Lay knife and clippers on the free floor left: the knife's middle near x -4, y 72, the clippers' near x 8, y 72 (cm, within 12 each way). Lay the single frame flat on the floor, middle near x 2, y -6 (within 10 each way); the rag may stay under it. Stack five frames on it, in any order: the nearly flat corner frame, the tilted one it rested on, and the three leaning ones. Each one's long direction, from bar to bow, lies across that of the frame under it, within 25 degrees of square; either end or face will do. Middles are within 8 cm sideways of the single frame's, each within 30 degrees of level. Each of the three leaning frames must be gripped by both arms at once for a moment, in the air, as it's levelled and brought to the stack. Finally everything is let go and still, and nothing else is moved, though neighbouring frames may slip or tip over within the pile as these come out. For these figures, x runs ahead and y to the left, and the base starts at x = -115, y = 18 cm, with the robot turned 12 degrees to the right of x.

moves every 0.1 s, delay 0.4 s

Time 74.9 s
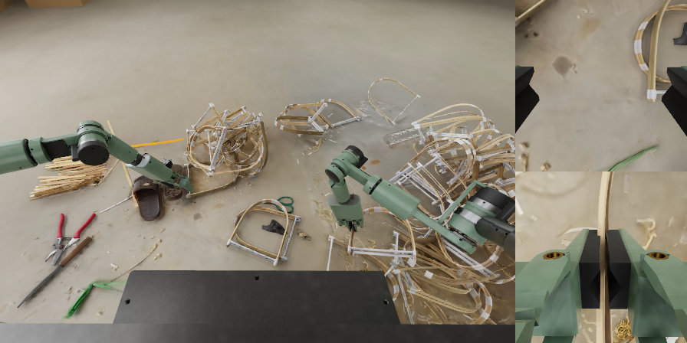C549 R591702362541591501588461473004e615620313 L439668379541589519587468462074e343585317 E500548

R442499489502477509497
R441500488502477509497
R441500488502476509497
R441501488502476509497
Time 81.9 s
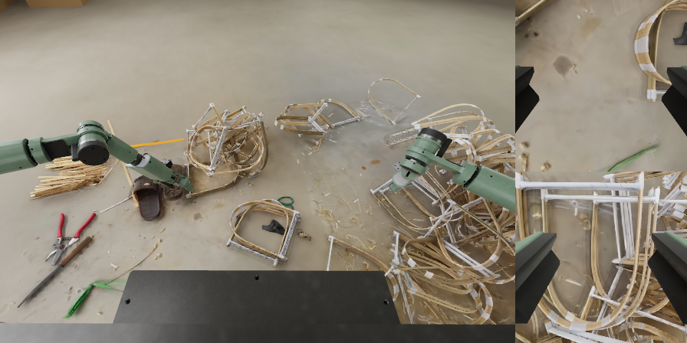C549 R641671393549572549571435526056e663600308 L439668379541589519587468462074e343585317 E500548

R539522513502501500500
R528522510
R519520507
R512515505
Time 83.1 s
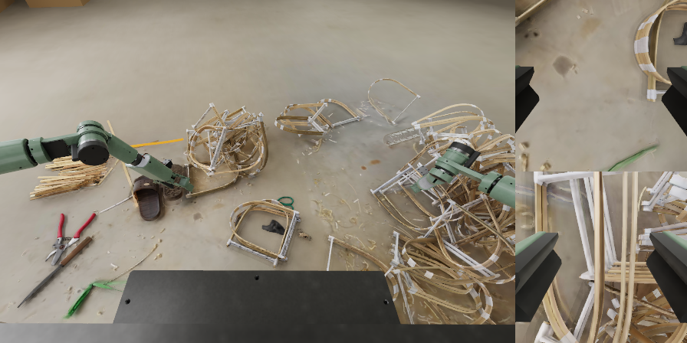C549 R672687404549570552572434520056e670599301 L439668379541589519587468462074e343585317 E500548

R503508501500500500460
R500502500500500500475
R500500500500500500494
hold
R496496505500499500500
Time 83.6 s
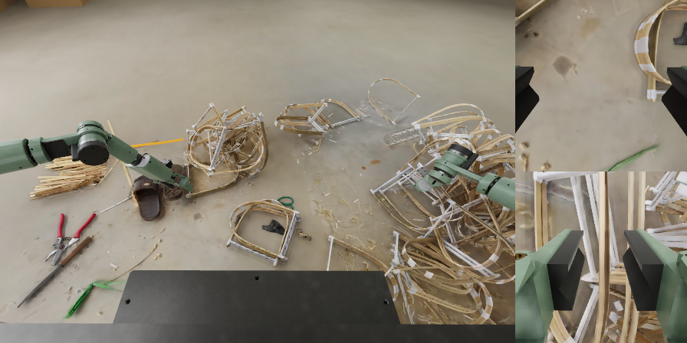C549 R673690404550570551572434521007e670600301 L439668379541589519587468462074e343585317 E500548

R491491510501498500500
R484484517502498500497
R479478522502498501497
R468472525
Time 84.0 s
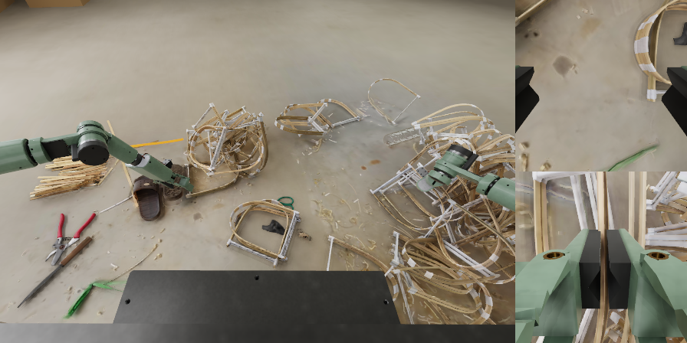C549 R673689405549570552572434521004e669599302 L439668379541589519587468462074e343585317 E500548

R460468525501501502497
R449475508501505504497
R443484491500508504497
R441490483499508505497
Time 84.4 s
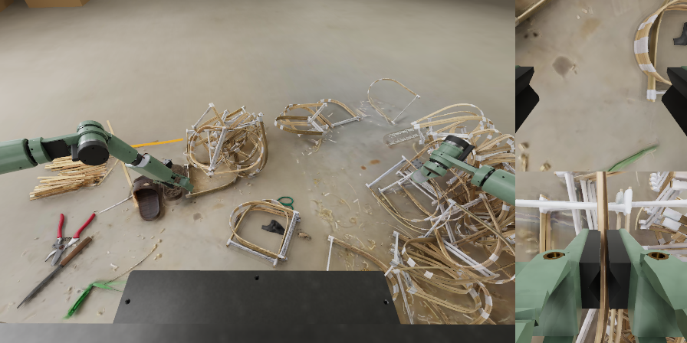C549 R666682411548569554571433522004e666599306 L439668379541589519587468462074e343585317 E500548

R443493479499509505497
R444495477499509505497
R442496477499510506497
R442496477499510506497 L509497502
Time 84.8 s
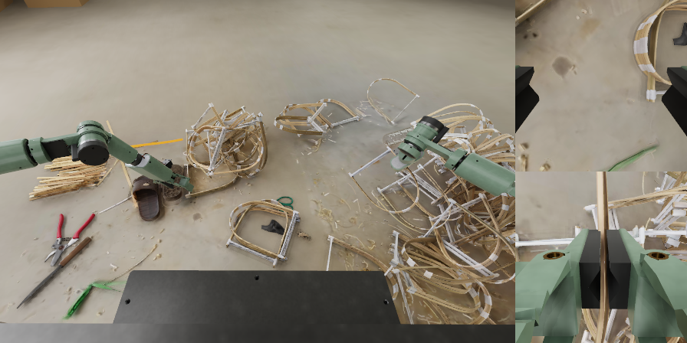C549 R640673411548572549577438514004e653601316 L439668379541589519587468462074e343585317 E500548

R442497476499510506497e453514508 L519494504
R442498476498511506497e449514506 L527492505
R442499476498512507497 L532490506
R441499476499512507497 L542486509
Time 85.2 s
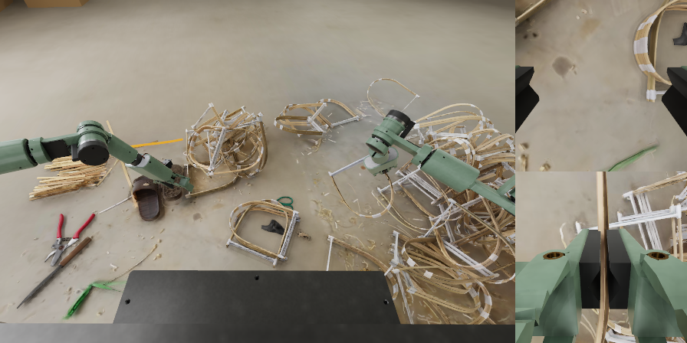C549 R616671401549577540584445503004e636605321 L440668379541589519587468462074e345585318 E500548

R442499476499511507497 L550484510
R442499476498511507497 L554483510
R442500476498512507497 L554482510
R442500476498512507497e447501494 L554482510
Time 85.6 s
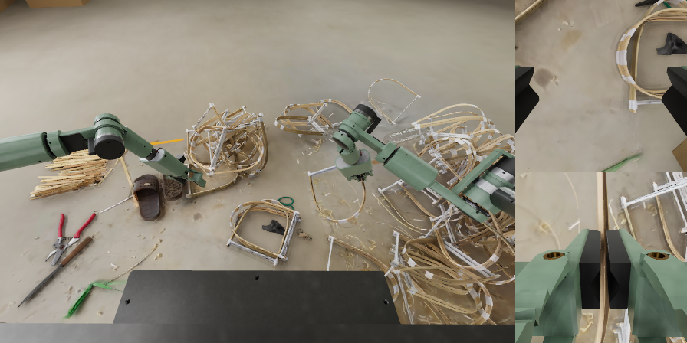C549 R591670390548583530588453488004e615609324 L454663382541589519587468463074e355586325 E500548

R443500476498512507497e448500491 L553483510
R450500479499511506497 L544485508
R457500482499509505497 L536488506
R468500487499506504497 L529491505
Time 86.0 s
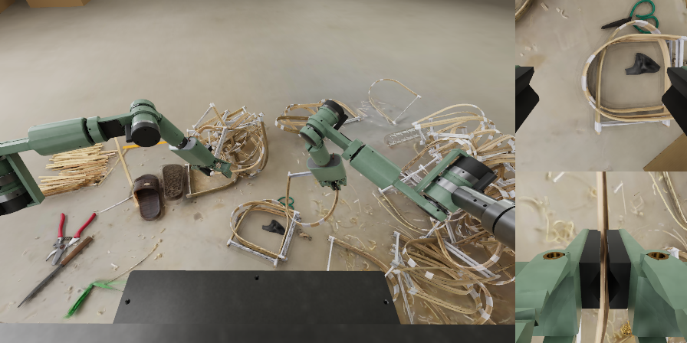C549 R567670380543588519588462473004e595609324 L478656386541589519587468462074e373584334 E500548

R478499491499504502497 L523492504
R488499495 L512496502
R497500499 L503499500
hold
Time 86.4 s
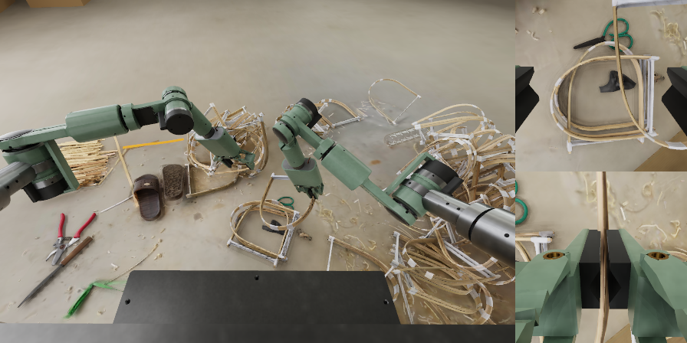C549 R550670372539591512587468462004e580608321 L492651389541589519587468462074e388581339 E500548

hold
hold
hold
L501507500500499501461
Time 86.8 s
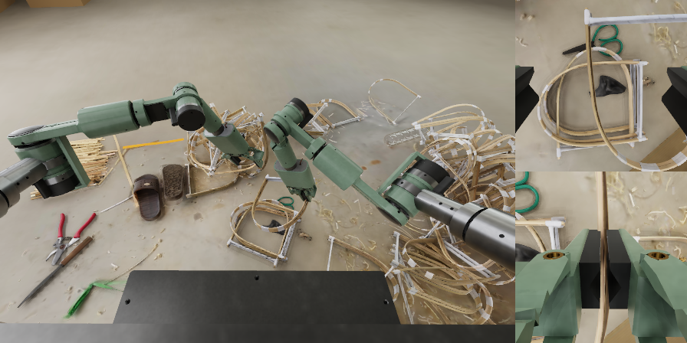C549 R545670370538592510586468460004e576607321 L497650389541589519586468461074e393580340 E500548

L502513498500499501461
L503523497500498502470
L504532496499497503490
L506541494499497504506
L508546493499496504500
L508542493499498502500
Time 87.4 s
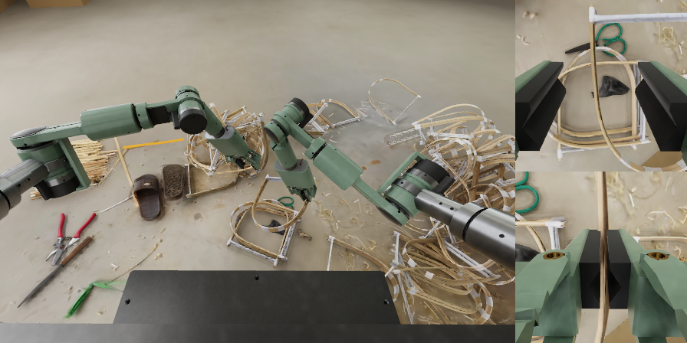C549 R545670370538592510586468460004e576607321 L497655389539590520588470464029e395582339 E500548

L507535495
L505526496
L504518497
L504514498
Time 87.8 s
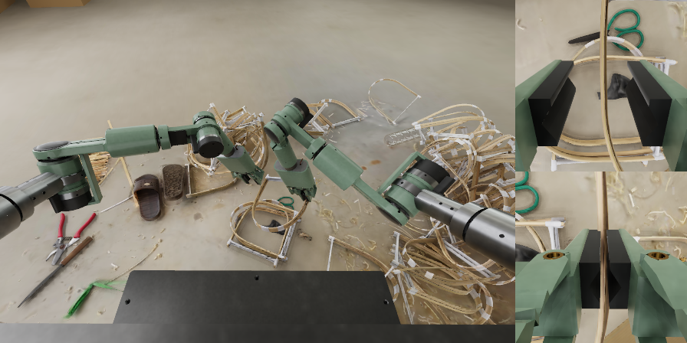C549 R545670370538592510586468460004e576607321 L501673387534592520591473468034e402588336 E500548

L503511498
L502506498
L500502499
hold
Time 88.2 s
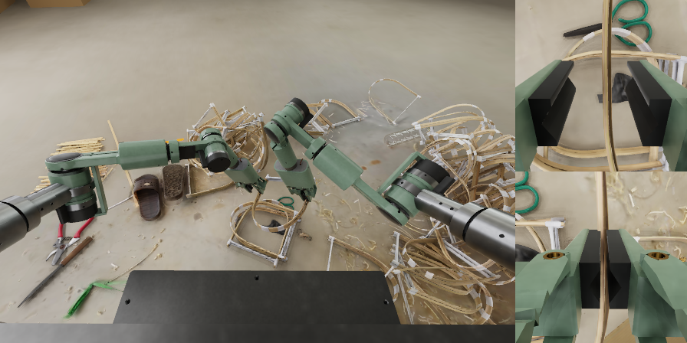C549 R545670370538592510586468460004e576607321 L502681386534592520591473469034e405592334 E500548

hold
L500500500500500500467
L500500501500500500467
R495506498502500503497 L494502499501500503478
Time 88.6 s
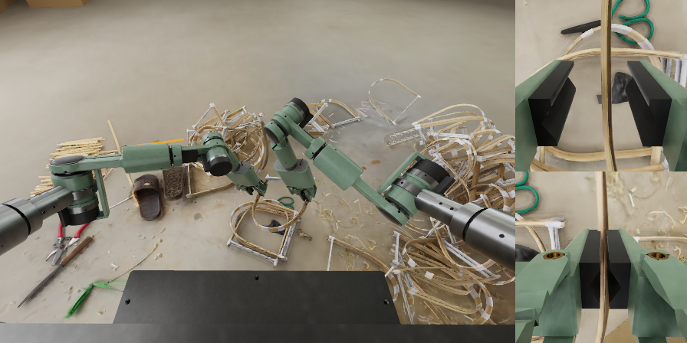C549 R545670370538592510586468460004e576607321 L503683385534592520591473469034e406594333 E500548

R491512494503501505497 L487503497503501506500
R484523490505502510497 L480504495505502510500
R478530487506502513497 L474505493507502513500
R480537486506502512497 L476512493507503512497
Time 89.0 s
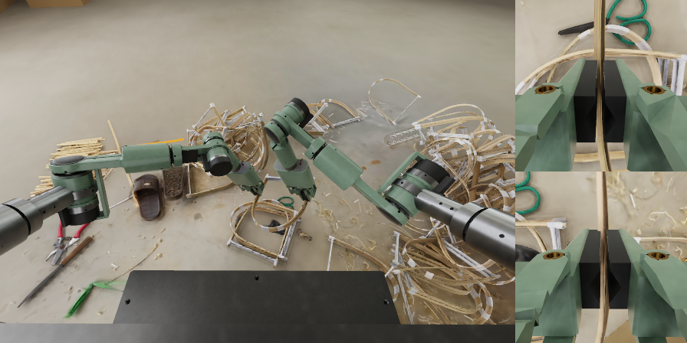C549 R545670370537592511586470460004e576608320 L503683385534592520591473468004e406594333 E500548

R482540488506502511497 L480518494506503511497
R489538491503501507497 L488523495504501507497
R495536495501501503497 L494528497502500504497
R498525498 L497522498
